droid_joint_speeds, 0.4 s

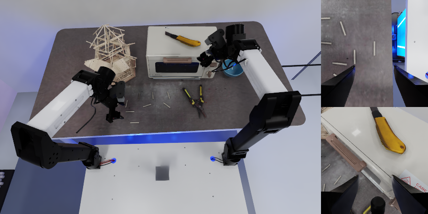R joints 5 88 81 -40 -26 -27, 415 -199 229, 55 47 -69, 65 -76 0, 55. L joints -21 74 59 -68 19 68, 193 171 134, -1 -33 -94, -100 0 1, 64. Camera -176 5 847, 47 -1 -88, -3 -100 -1

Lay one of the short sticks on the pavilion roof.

[0.24, -1.68, -1.74, 0.65, 1.17, 1.03, 0.36, -0.21, 0.12, -0.31, 0.50, -0.02, -0.18, 0.79]
